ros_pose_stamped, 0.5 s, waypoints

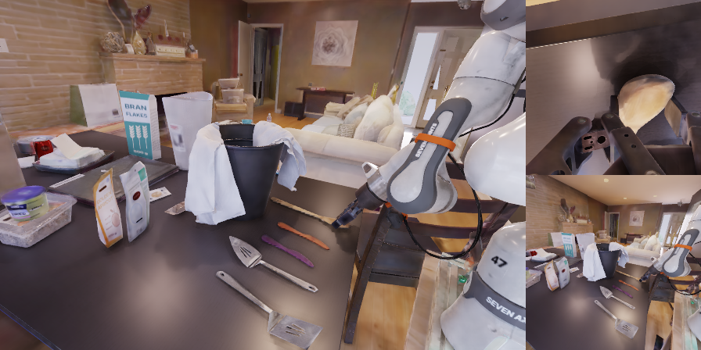R 363 -206 20, 52 5 -85, -6 100 2, 48. Camera 159 507 480, 54 -74 -41, -79 -60 5
pose: {position: {x: 0.3630, y: -0.2058, z: 0.0196}, orientation: {x: -0.026, y: 0.962, z: 0.018, w: 0.272}}
gripper: {position: 0.0476}

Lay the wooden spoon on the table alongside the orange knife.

pose: {position: {x: 0.3588, y: -0.2006, z: 0.0203}, orientation: {x: -0.035, y: 0.961, z: 0.024, w: 0.273}}
gripper: {position: 0.0719}
